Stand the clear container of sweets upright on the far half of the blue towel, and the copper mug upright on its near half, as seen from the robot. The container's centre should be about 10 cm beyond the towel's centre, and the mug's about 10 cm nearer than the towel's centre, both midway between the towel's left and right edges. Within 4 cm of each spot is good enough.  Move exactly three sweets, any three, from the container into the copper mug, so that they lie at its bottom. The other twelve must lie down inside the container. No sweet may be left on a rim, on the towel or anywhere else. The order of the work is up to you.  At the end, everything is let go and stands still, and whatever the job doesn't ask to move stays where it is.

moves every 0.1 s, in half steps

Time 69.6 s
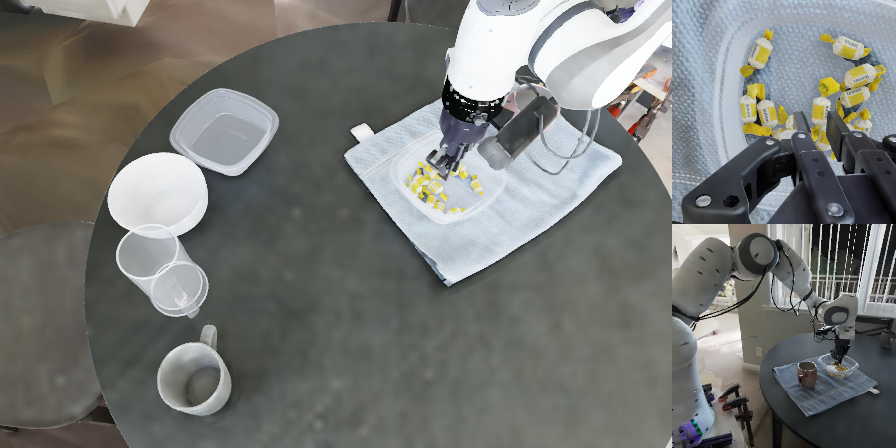C563 R548677370501600499429500430021e640555422

R482556481502506502500
R484536484502506502500
R486524484
R488516486
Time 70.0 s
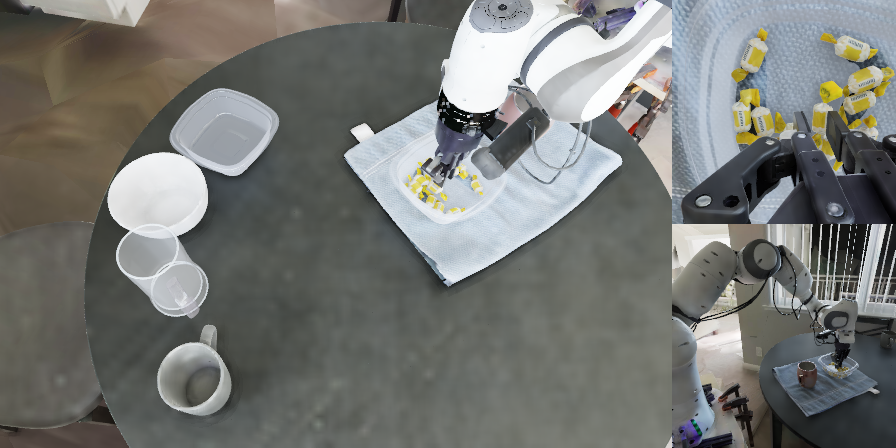C563 R547681369501600499428500430021e639558421

R490514486
R492516487
R492516487
R493516489
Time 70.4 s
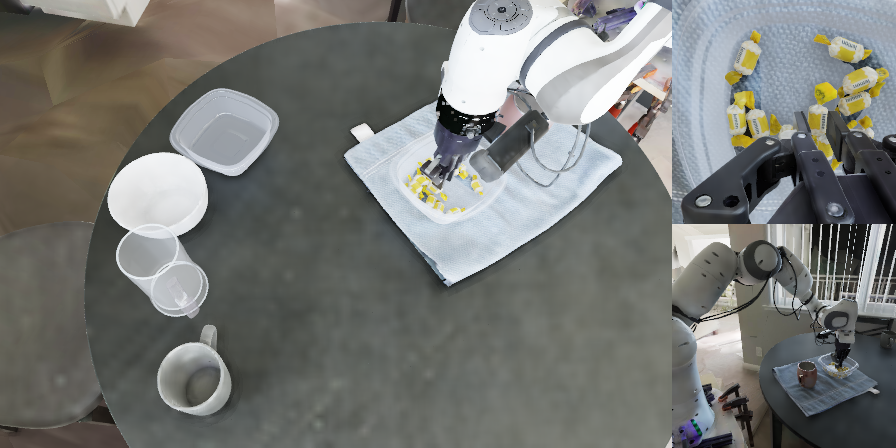C563 R547682368501600499427500432021e638559420

R493512493
R494508497
hold
hold
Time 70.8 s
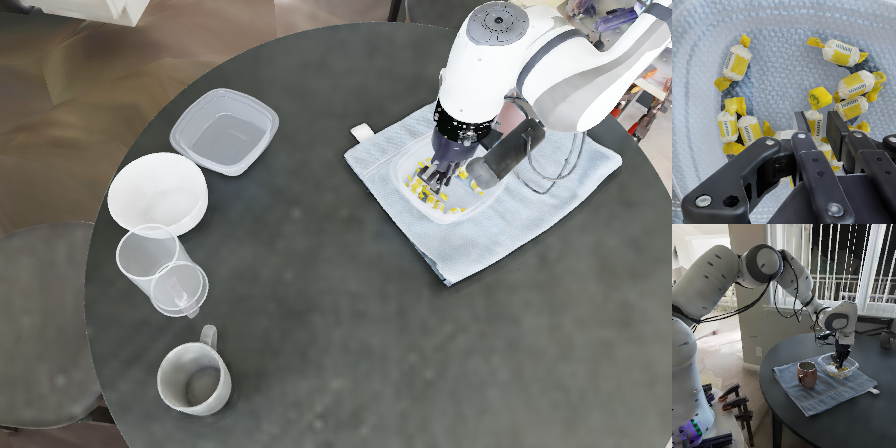C563 R546684367501600499426500432021e637561419

R501496504
R501496504
R501496504
R501496504
R501496504
R501496504
R501496504
R503496505
R503496505
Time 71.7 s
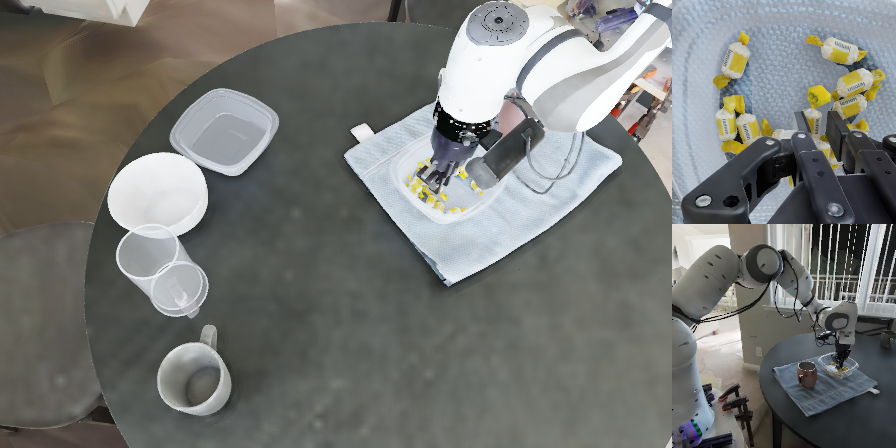C563 R546683367500600500427500432021e637561419

R504496503
R504496503
R506498503
R506498503
R506500503
R506500503
R506500503
R506500503
R504500503
hold
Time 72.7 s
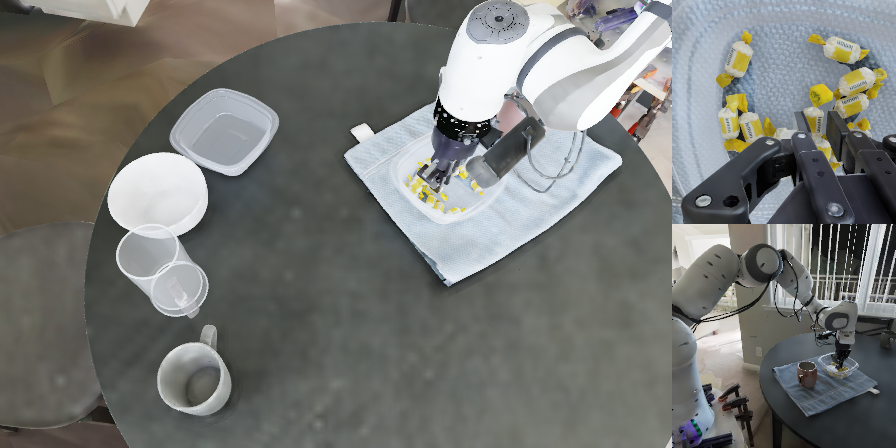C563 R546683368501600500427500432021e638560419

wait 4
R496504497
R495506495
R494510497
R494516499
R496524501502500500500
R498532502504500499500
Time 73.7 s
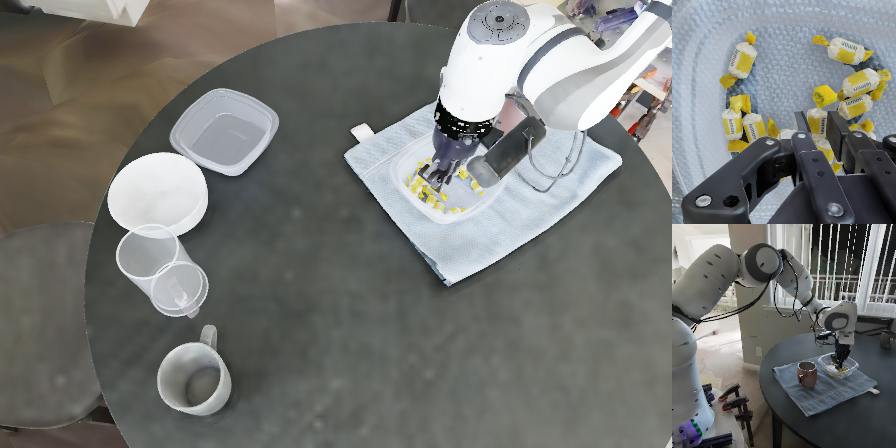C563 R547684368501600500427501432021e638560419

R496530501
R492526497
R490522497
R490522497
R490522497
R490522497
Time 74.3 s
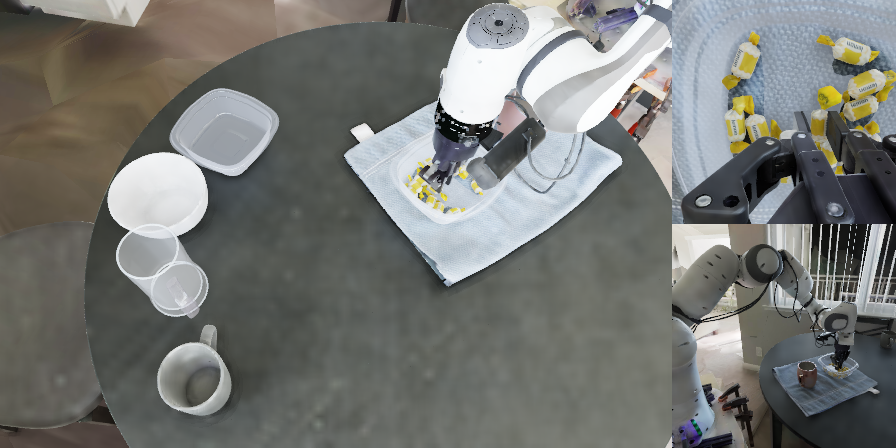C563 R547685369501600501427502432021e637561419

R490520497
R492520497
R496516499
R498514502
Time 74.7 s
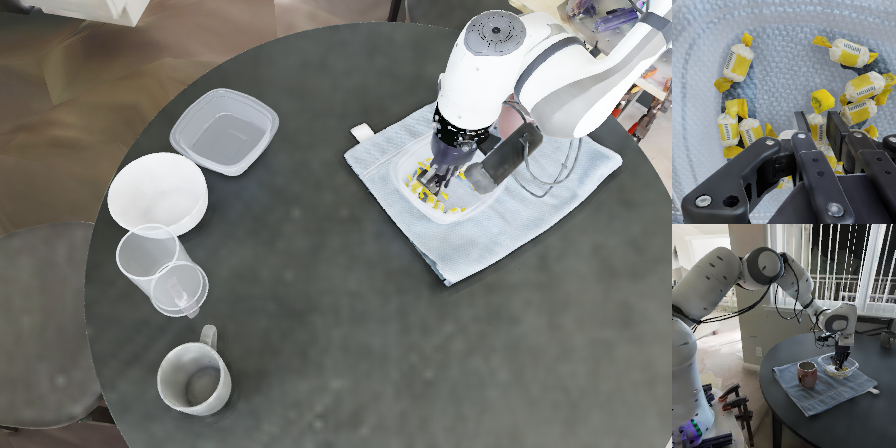C563 R547687368501600502427502432021e637562418

R498508502
R494496497
R494496497
R494496497
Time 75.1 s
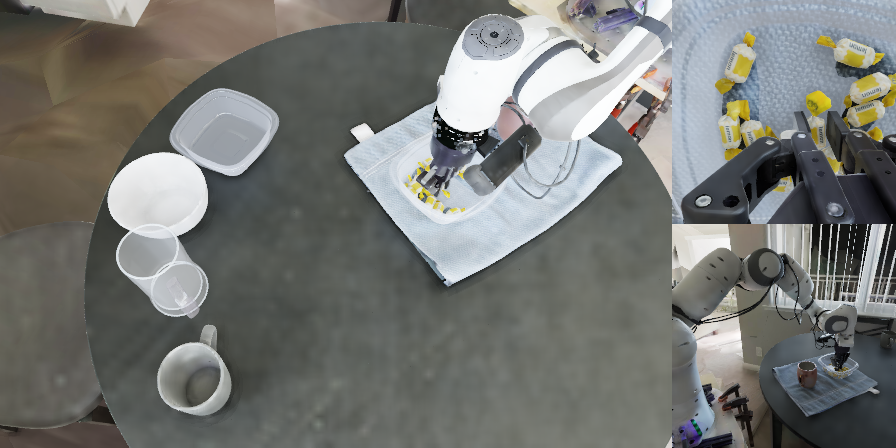C563 R546688368501600502427503432021e637563418

R496498497
R496498499
hold
hold
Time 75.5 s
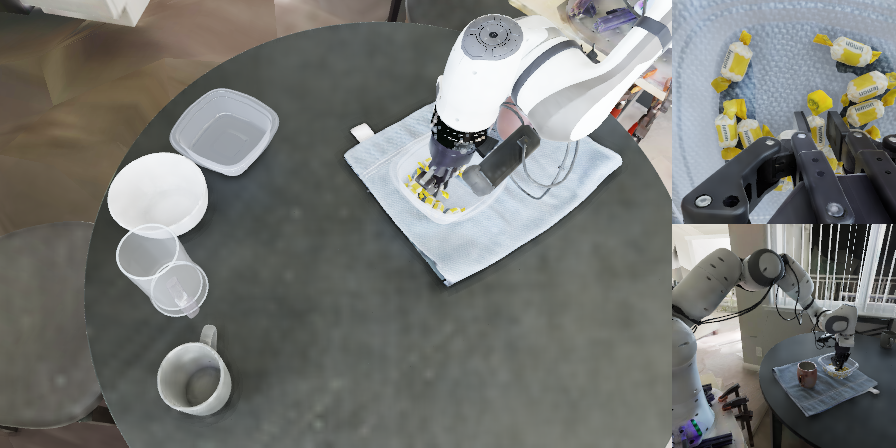C563 R546687368501600502427502432021e636563418

hold
hold
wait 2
R502498498498498500479
R502498498498498500479
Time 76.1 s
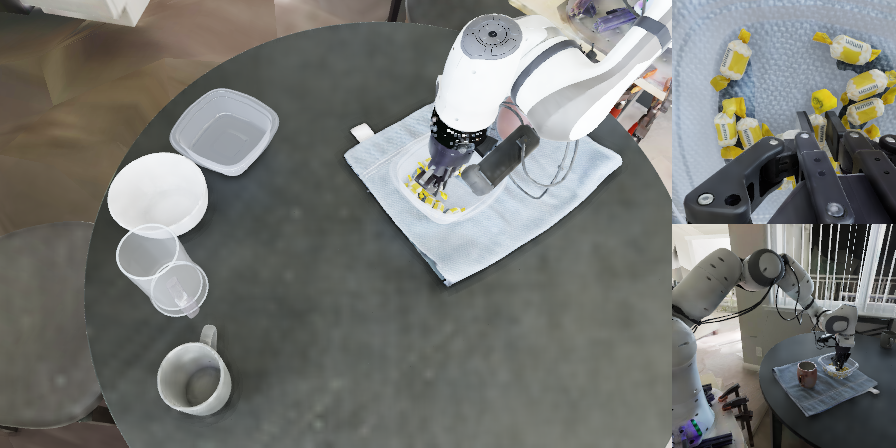C563 R546687368501600502427502432016e636563418

R502498498498498500483
R502498498498498500484
R502498498498498500484
R502498498498498500484
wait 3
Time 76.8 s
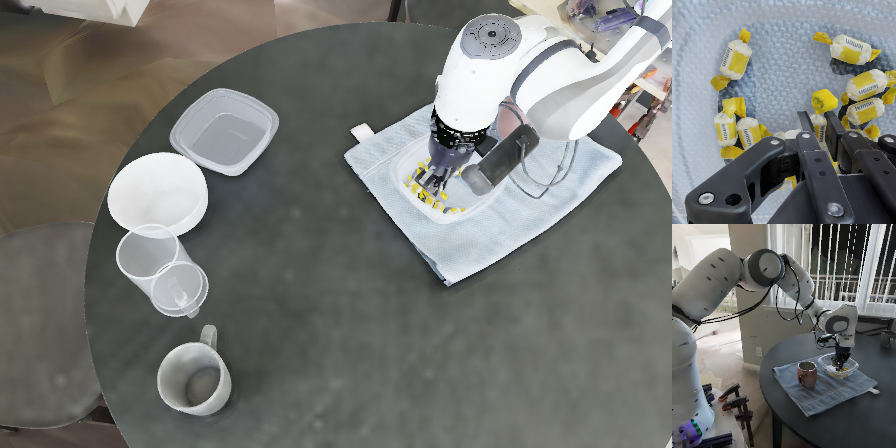C563 R546688368501600502427502432016e636563418

hold
R502480498
R502464498
R502430498
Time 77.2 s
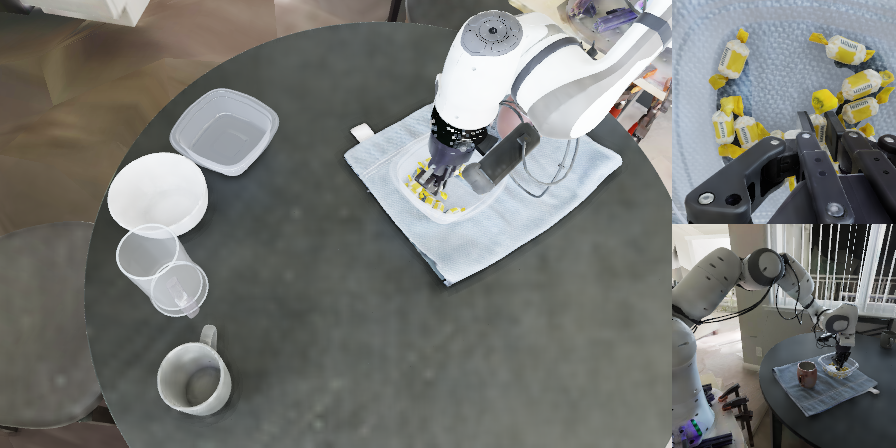C563 R545685368501600501427501431016e637562419

R504404503
R507380507
R508366513
R510378516504502501490
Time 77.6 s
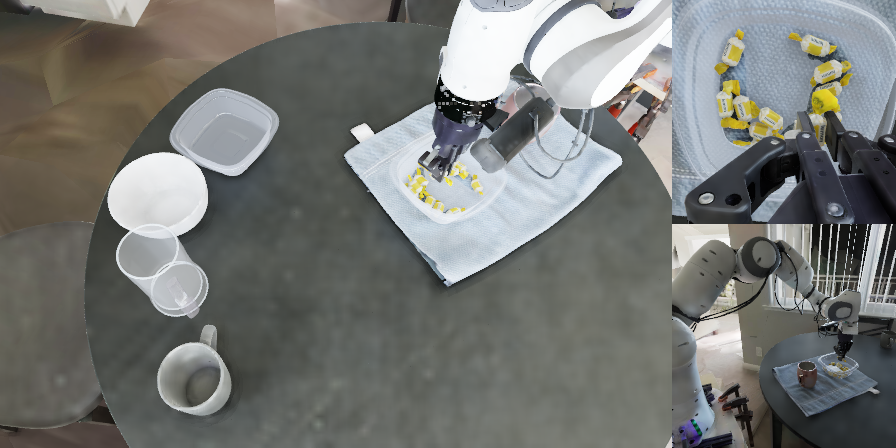C563 R544669366501600498428499431016e639555422

R512394518
R514426518
R516450518506504501490
R516476518506504499490
